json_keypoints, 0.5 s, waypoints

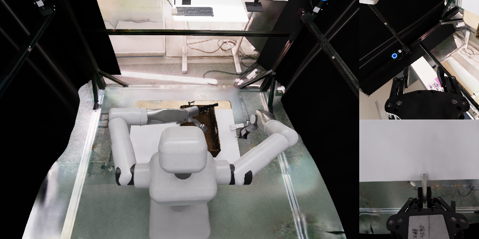R 384 -449 21, -1 16 -99, 100 0 0, 6. L 460 -201 314, 47 -83 -32, 32 49 -81, 50. Camera -178 34 1276, 49 -3 -87, -1 -100 2
{"right": {"points": [384.5, -468.2, 139.0, 370.7, -448.9, 20.6, 397.1, -448.8, 20.5]}, "left": {"points": [403.6, -102.1, 352.0, 470.7, -183.9, 285.5, 448.3, -218.4, 341.9]}}

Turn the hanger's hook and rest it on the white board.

{"right": {"points": [385.0, -469.1, 134.4, 374.7, -449.8, 16.0, 394.7, -449.7, 16.0]}, "left": {"points": [403.7, -102.1, 352.0, 470.8, -183.9, 285.5, 448.3, -218.4, 341.9]}}
